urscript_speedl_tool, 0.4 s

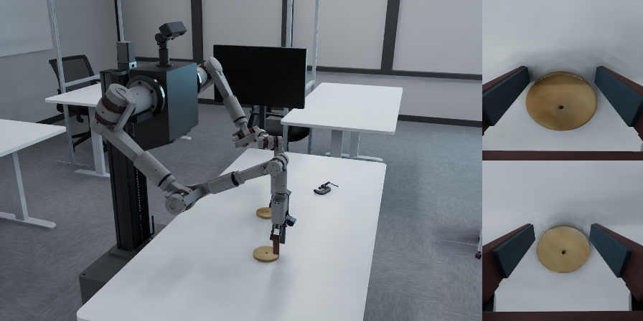R 130 824 1391, 1 100 0, -34 0 -94, 66. L 146 863 1707, -1 100 0, -34 0 -94, 77. Camera 865, 0 34 94, 100 0 0

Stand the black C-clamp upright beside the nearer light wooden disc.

speedl(in_tool([0.000, 0.000, 0.000, 0.00, 0.00, 0.00]), a=5) # right
rq_move(39) # right
speedl(in_tool([0.009, -0.001, -0.032, 0.00, 0.00, 0.00]), a=5) # left
rq_move(0) # left
